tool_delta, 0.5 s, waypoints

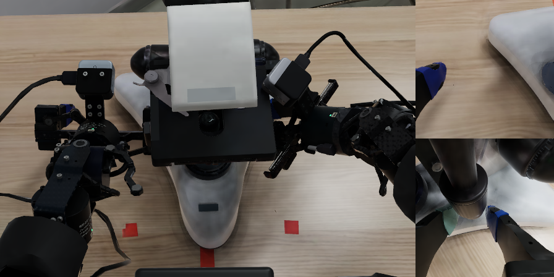R 62 739 480, -69 56 46, 55 0 83, 30. L -136 755 507, 2 60 80, 100 1 -3, 99. Camera 818, 0 85 52, 100 0 0

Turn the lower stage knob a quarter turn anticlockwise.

R501499499475510515499 L483505499498494501501
